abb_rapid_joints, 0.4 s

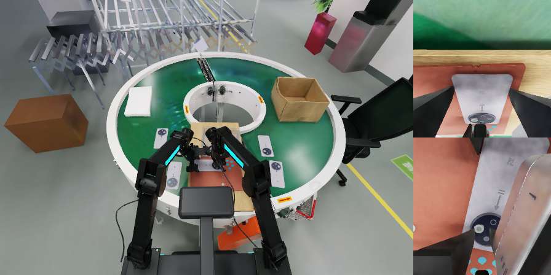R joints 27 134 122 -76 1 101, 416 -51 85, 1 0 -100, 97 26 1, 20. L joints -17 129 106 -59 25 70, 427 48 71, 1 -42 -91, 100 1 0, 74. Camera -104 27 922, 64 -2 -76, -1 -100 2
T_ROB_R: MoveAbsJ [27.1,134.5,122.1,-76.3,1.1,100.9], vmax, fine, tool0;
T_ROB_R: g_MoveTo 20.2;
T_ROB_L: MoveAbsJ [-17.0,129.5,106.4,-59.0,24.9,70.4], vmax, fine, tool0;
T_ROB_L: g_MoveTo 73.6;

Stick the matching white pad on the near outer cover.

T_ROB_R: MoveAbsJ [27.2,134.2,122.5,-77.6,1.1,101.1], vmax, fine, tool0;
T_ROB_R: g_MoveTo 20.3;
T_ROB_L: g_MoveTo 58.3;
